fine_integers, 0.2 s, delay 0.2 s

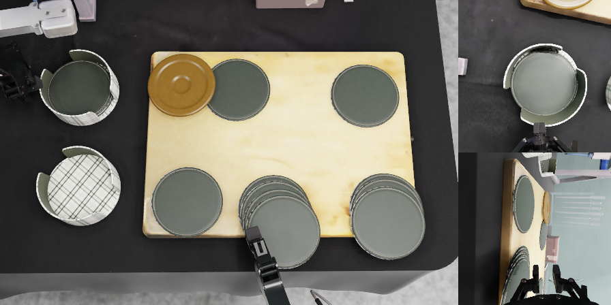R 274 -218 80, 90 33 -28, 27 9 96, 19. L 512 128 44, 7 -25 -97, -96 -27 0, 0. Camera 157 -201 873, 29 3 -96, 3 -100 -2
27375,-21769,8016,11997,16979,12804,1928,51175,12750,4394,23648,-17931,3072,0

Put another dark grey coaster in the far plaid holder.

24266,-24895,7491,12461,16290,12377,2032,51174,12750,4385,23649,-17930,3084,0
